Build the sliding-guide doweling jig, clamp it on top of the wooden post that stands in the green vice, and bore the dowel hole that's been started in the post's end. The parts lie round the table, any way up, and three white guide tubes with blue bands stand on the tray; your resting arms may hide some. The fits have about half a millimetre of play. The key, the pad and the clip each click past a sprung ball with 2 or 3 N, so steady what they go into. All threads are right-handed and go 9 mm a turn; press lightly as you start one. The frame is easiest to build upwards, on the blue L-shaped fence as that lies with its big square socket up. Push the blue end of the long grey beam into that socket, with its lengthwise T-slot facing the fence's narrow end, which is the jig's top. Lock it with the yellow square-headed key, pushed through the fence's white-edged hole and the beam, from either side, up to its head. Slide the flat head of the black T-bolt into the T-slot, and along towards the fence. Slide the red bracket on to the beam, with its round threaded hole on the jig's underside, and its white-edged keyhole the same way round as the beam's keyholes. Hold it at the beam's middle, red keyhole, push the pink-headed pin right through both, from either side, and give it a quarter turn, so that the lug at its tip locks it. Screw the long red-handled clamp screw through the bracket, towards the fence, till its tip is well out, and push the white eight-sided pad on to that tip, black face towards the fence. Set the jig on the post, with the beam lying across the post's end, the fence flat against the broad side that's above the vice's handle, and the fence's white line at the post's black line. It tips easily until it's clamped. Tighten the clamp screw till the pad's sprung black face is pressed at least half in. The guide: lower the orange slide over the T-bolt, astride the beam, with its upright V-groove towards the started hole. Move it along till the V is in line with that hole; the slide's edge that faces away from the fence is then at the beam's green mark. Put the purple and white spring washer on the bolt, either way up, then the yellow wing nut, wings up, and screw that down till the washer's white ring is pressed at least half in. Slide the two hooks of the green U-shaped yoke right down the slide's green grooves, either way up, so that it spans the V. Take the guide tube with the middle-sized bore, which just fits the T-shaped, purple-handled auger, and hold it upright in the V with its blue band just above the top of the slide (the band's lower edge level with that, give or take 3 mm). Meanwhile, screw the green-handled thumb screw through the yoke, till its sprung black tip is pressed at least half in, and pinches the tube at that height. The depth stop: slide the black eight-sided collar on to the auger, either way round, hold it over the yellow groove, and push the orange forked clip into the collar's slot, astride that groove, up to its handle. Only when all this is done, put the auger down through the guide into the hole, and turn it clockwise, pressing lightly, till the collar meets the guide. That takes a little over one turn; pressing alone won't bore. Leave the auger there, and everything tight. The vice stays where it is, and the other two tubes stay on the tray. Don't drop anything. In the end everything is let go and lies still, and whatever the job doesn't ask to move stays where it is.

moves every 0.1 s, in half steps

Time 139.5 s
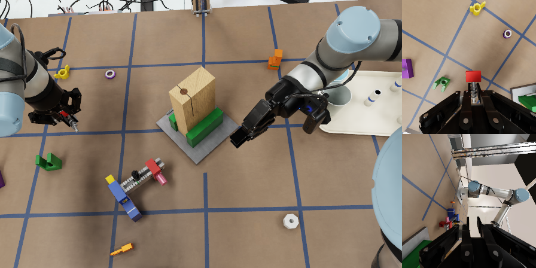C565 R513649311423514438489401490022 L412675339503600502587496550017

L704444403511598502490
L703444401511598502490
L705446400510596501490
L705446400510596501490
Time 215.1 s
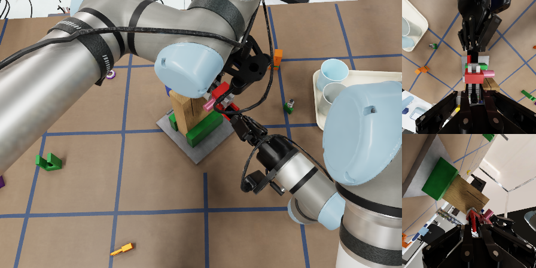C565 R511655336434498575462415464013 L502646346489599512427500431027

R497500502253492779500
R497500502257492774500
R497500502272494757500
R497500502289494739500
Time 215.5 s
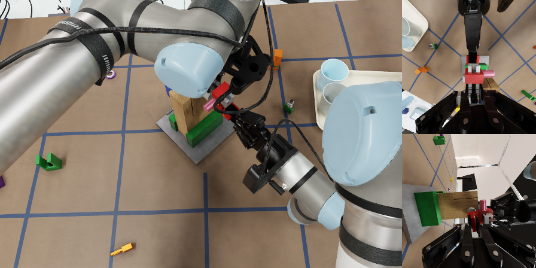C565 R511655336434498575513401509013 L502646346489599512427500431027

R498500501315494707500
R498500501342496677500
R498500501369496647500
R498500501396498615500
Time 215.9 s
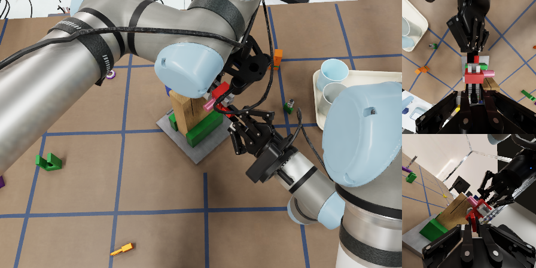C565 R511655336434498575558436550013 L502646346489599512427500431027

R497500499424498584500
R497500499450498555500
R497500499472500530500
R499500498487500516500
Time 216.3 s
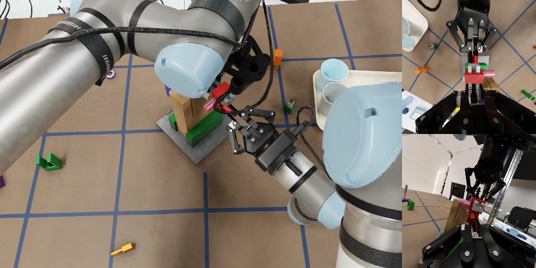C565 R511655336434498575572468562013 L502646346489599512427500431027

R499500498493500507500
hold
hold
hold
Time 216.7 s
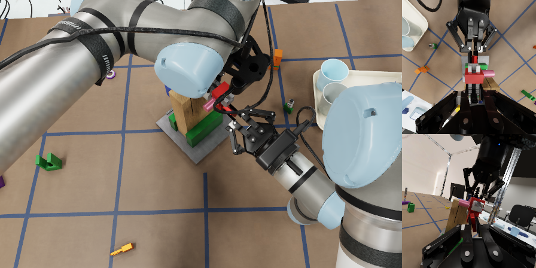C565 R511655336434498575572471563013 L502646346489599512427500431027

R502500496498500501532
R504500492498500501532
R508500490500500500532
R508500487500500500532
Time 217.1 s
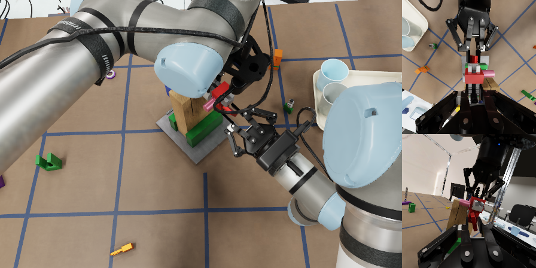C565 R511655336434498575572472563034 L502646346489599512427500431027

R509498492514500486520
R506500494528500470500
R505500497556502436500
R503500498582502407500
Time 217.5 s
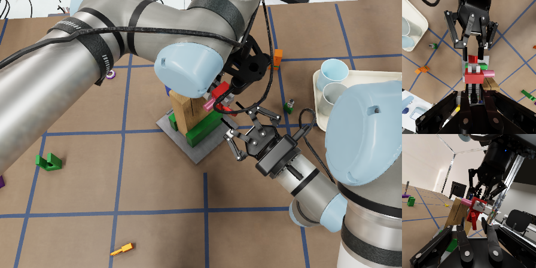C565 R512655335434498575568456559046 L502646346489599512427500431027

R502500499605504383500
R502500499618504367500
R503502501627504358500
R501502502630504352500
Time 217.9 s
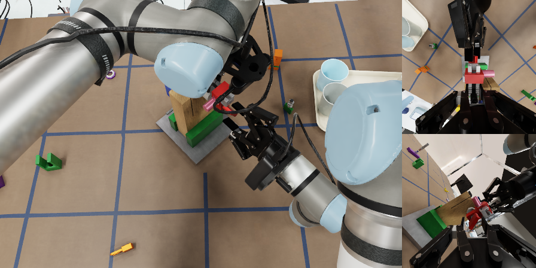C565 R512655335434498575534410527046 L502646346489599512427500431027

R501500502636504347500
R501500502642504341500
R501500502646504336500
R501500502651504330500
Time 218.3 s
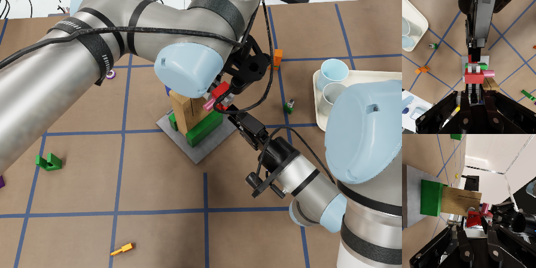C565 R512655335433498575481404481046 L502646346489599512427500431027

R500500500655506325500
R502500499661506319500
R502500499658506323500
R503500501655504325500
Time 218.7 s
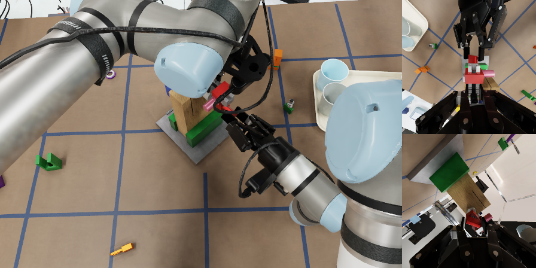C565 R512655335433498575438445444046 L502646346489599512427500431027

R503500501636504347500
R501500502618504367500
R496500508593502398500
R490500514565502428500
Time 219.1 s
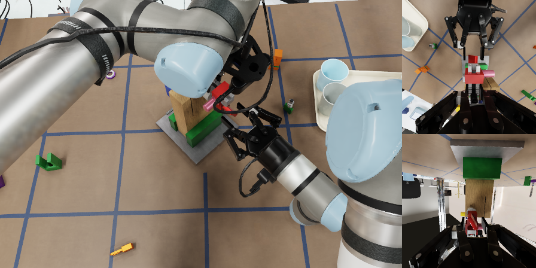C565 R512655335434498575425510434046 L502646346489599512427500431027

R492500513539502457466
R491500508519500478466
R494500506509500489466
R497500502
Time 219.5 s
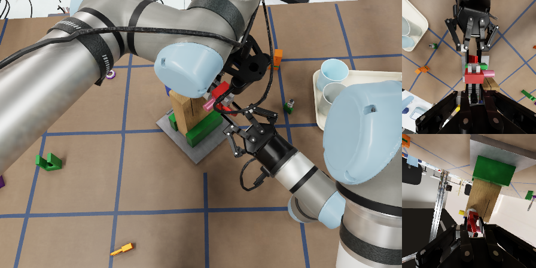C565 R511655336434498575428528437024 L502646346489599512427500431027

R498500501502500499480
R498500501500500500495
hold
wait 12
R499500498489500512500
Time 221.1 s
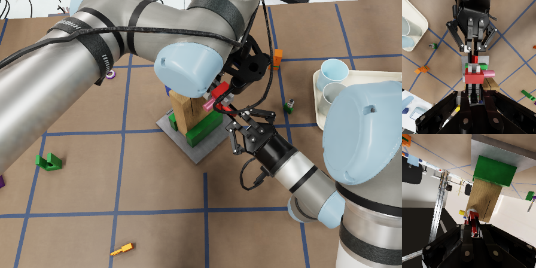C565 R511655336434498575428528437014 L502646346489599512427500431027

R499500498476498525500
R497500499450498555500
R497500499427498582500
R498500501408496604500
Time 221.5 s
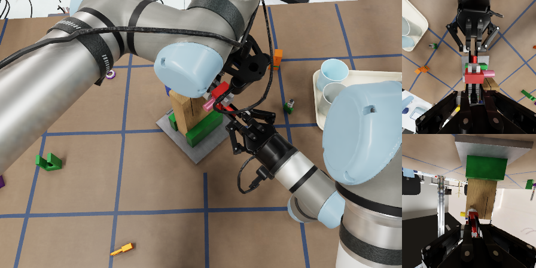C565 R511655336434498575425502434014 L502646346489599512427500431027

R498500501395496617500
R498500501389496626500
R500500500500500500500
R500500500500500500500
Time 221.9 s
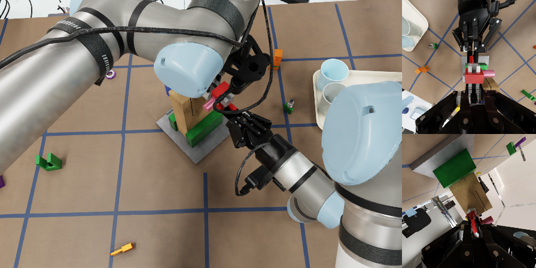C565 R511655336433498575437448442015 L502646346489599512427500431027

R502500499522500476500
R503500498526500471500
R503500498517500479500
R503500498509500489500
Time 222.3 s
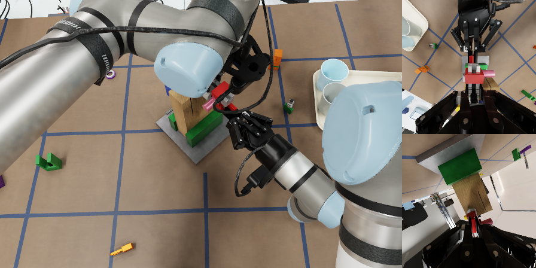C565 R511655336433498574432460438012 L502646347489599512427500431027

R503500498504500495500
hold
hold
hold
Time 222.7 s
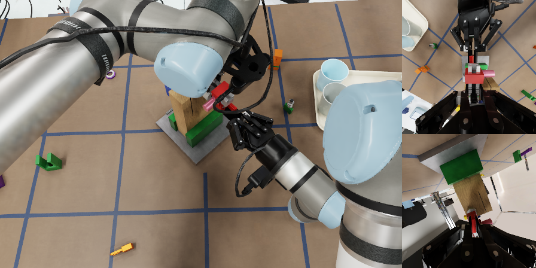C565 R511655336433498574432462438012 L502646347489599512427500431027

R502500499500502500510 L502502499498500501514
R502500499500502500510 L502502499498500501514
R500500500500502500510 L502502499498500501514
R500500500500500500510 L502502499498500501514
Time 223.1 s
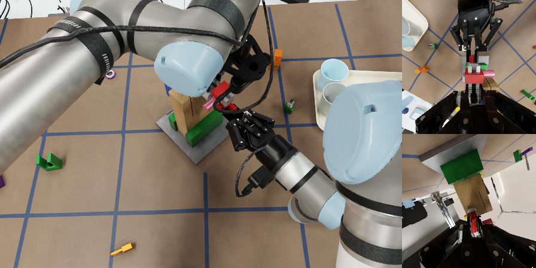C565 R511655336434498575431462438021 L502646347489599512427500431034

L502502499500500500514
hold
hold
hold
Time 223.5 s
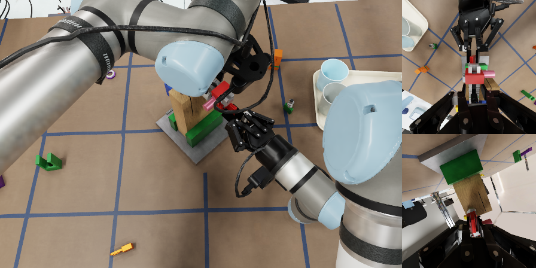C565 R511655336433498574432462438022 L502646347489599511427500431041

hold
hold
hold
hold
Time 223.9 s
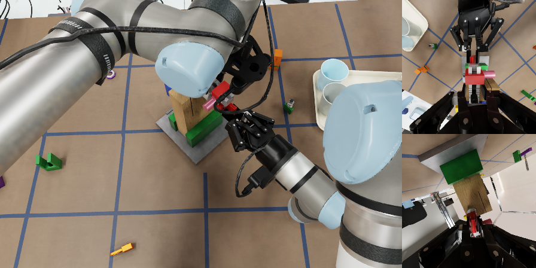C565 R511655336433498574432462438022 L502646346489599512427500431041

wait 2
R509500492 L502486499
R515500483 L502474496
R533500463 L506444494
R546500446 L511414491
R557502452499504491521 L509404492500500500507
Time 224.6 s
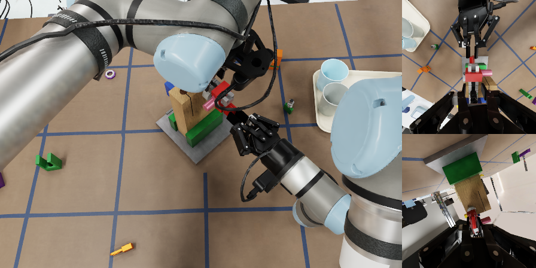C565 R515655333433498575431462438022 L502641346489599511427500431041

R565506464497506485521 L509402492500498500507
R569508502493510471521 L486424504499494498507
R570508537491512461521 L466448518499490498507
R575512584486510442508 L436480538498484497500
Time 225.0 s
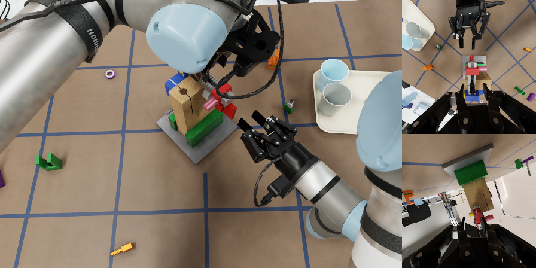C565 R523656332436507577426468441043 L502631346489599511429500430048

R580516620480508427500 L411508554498478497500
R583520647475500416500 L381536574497472495500
R569516625477496429500 L401536561497476495500
R573518636472488422500 L383552573497472495500
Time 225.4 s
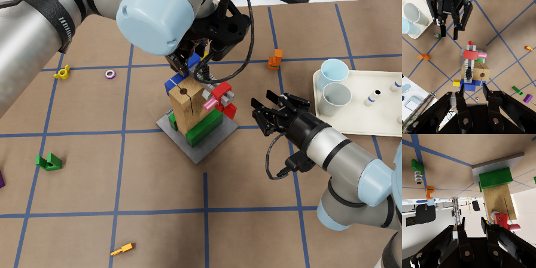C565 R532658347444531577417486445043 L490633353490599509436500423048

R558512606478488438500 L411544554498480497500
R562512619474478431500 L391558567497474495500
R549508592478478445500 L416546551498480497500
R557510615470466433500 L391558567497474495500
